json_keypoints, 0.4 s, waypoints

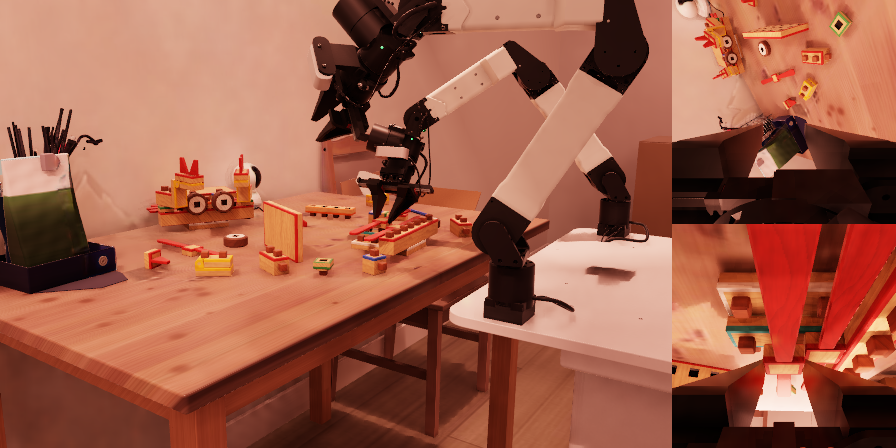R 390 -8 62, -4 64 -77, -100 -7 -1, 31. L 311 317 271, 75 -11 -65, -54 44 -71, 41. Camera -296 1139 334, 56 -80 -21, -82 -58 0
{"right": {"points": [395.2, -84.2, 154.0, 415.7, -6.0, 61.8, 365.2, -9.6, 61.4]}, "left": {"points": [220.3, 330.8, 348.4, 294.3, 330.8, 249.2, 327.4, 303.8, 292.5]}}

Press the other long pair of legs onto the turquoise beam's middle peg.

{"right": {"points": [394.9, -84.5, 157.7, 408.8, -5.7, 66.1, 370.5, -8.4, 66.1]}, "left": {"points": [220.3, 330.9, 348.4, 294.5, 330.8, 249.4, 327.2, 304.1, 292.2]}}
